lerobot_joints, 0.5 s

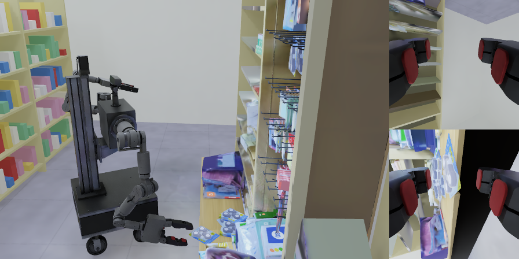R joints -93 77 -29 -44 -47 102 -109, 362 -529 10, 92 -26 -31, -30 9 -95, 106. L joints 3 -51 -78 -108 42 -84 -5, 334 513 743, 95 2 -31, -2 100 1, 106. Torso joints 205. Base. Camera -353 -2211 1394, 39 86 -34, 91 -41 0
{"right_j1.pos": -93.0, "right_j2.pos": 77.4, "right_j3.pos": -29.4, "right_j4.pos": -44.0, "right_j5.pos": -47.1, "right_j6.pos": 102.4, "right_j7.pos": -109.0, "right_grip.pos": 100, "left_j1.pos": 2.8, "left_j2.pos": -51.2, "left_j3.pos": -78.0, "left_j4.pos": -107.8, "left_j5.pos": 41.7, "left_j6.pos": -84.3, "left_j7.pos": -4.8, "left_grip.pos": 100, "t1.pos": 205.5, "forward.pos": 0.0, "left.pos": 0.0, "turn_left.pos": 0.0}

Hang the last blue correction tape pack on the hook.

{"right_j1.pos": -93.1, "right_j2.pos": 77.6, "right_j3.pos": -28.9, "right_j4.pos": -43.3, "right_j5.pos": -47.6, "right_j6.pos": 101.8, "right_j7.pos": -108.8, "right_grip.pos": 100, "left_j1.pos": 2.8, "left_j2.pos": -51.2, "left_j3.pos": -78.0, "left_j4.pos": -107.8, "left_j5.pos": 41.7, "left_j6.pos": -84.3, "left_j7.pos": -4.8, "left_grip.pos": 100, "t1.pos": 205.5, "forward.pos": 0.0, "left.pos": 0.0, "turn_left.pos": 0.0}
